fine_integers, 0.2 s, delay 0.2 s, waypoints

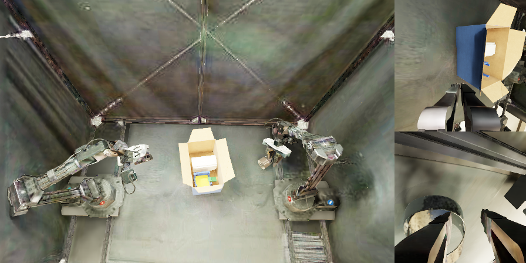R 184 -377 42, -60 5 -80, -70 -52 49, 25. L 112 213 272, 9 -56 -82, 13 -81 57, 0. Camera -234 23 1239, 44 -1 -90, 2 -100 1
18356,-37689,4246,23844,-13726,-8333,2505,11217,21268,27197,25298,1985,704,0

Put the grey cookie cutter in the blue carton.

18365,-37725,4259,23802,-13731,-8419,0,11213,21214,27217,25288,1968,690,0
